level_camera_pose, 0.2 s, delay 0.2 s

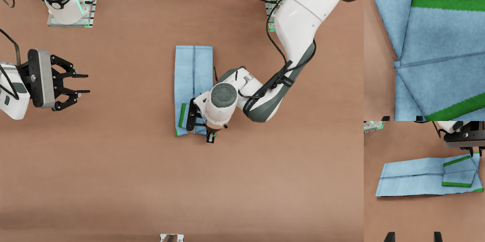R -266 650 324, 59 73 34, 9 37 -93, 39. L 110 1002 294, -2 100 1, 17 -1 99, 27. Camera 1040, 0 95 32, 100 0 0
R433662331559573534509537407039 L528750323498600501517499599027

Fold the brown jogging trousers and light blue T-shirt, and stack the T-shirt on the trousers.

R433662331559573534509537407038 L527754322499600500517501599027
